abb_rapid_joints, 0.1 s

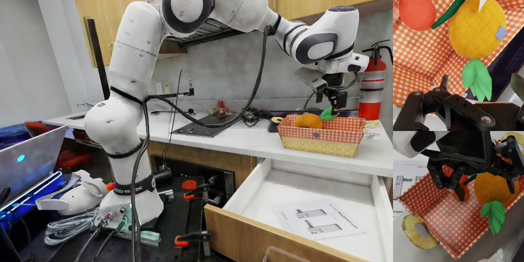R joints 5 27 11 -92 20 132 -4, 704 239 340, 15 39 -91, -13 92 37, 88. Camera 275 -532 527, -10 95 -28, 99 7 -12
MoveAbsJ [4.8,27.2,10.6,-92.0,19.5,132.0,-4.1], vmax, fine, tool0;
g_MoveTo 88.2;

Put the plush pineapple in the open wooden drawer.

MoveAbsJ [7.2,30.7,9.4,-88.9,17.6,134.7,-0.9], vmax, fine, tool0;
